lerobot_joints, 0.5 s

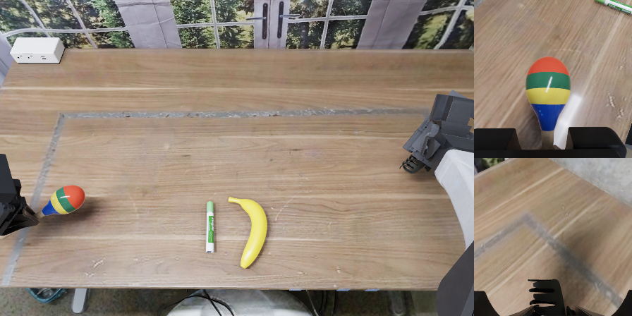R joints -16 131 109 -24 22 21, 539 -458 80, 51 -53 -68, -73 -69 0, 48. L joints 32 134 120 -80 38 95, 414 428 80, 29 -55 -78, -88 -47 0, 13. Camera 151 -4 765, 50 -1 -87, -4 -100 -1
{"right_j1.pos": -16.4, "right_j2.pos": 131.3, "right_j3.pos": 108.5, "right_j4.pos": -24.2, "right_j5.pos": 21.7, "right_j6.pos": 21.5, "right_grip.pos": 65, "left_j1.pos": 32.3, "left_j2.pos": 133.8, "left_j3.pos": 120.4, "left_j4.pos": -80.0, "left_j5.pos": 38.4, "left_j6.pos": 95.2, "left_grip.pos": 17}

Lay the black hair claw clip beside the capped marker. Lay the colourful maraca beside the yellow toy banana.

{"right_j1.pos": -16.4, "right_j2.pos": 131.5, "right_j3.pos": 108.2, "right_j4.pos": -24.3, "right_j5.pos": 21.7, "right_j6.pos": 21.5, "right_grip.pos": 8, "left_j1.pos": 30.7, "left_j2.pos": 131.2, "left_j3.pos": 118.6, "left_j4.pos": -77.8, "left_j5.pos": 37.0, "left_j6.pos": 92.6, "left_grip.pos": 0}
